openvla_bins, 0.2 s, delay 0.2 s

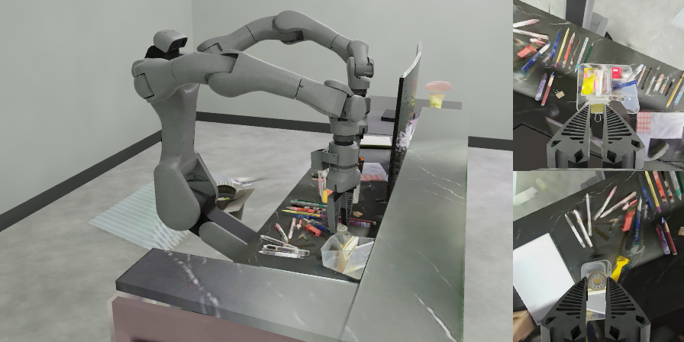R 229 149 1571, 1 94 34, 69 -25 68, 44. L 344 -32 2007, 0 94 35, -2 -35 94, 29. Base. Camera 797, 0 -94 -34

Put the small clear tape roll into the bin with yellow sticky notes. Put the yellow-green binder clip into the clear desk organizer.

128 130 127 127 128 127 83 129 132 129 126 128 128 51 128 128 128
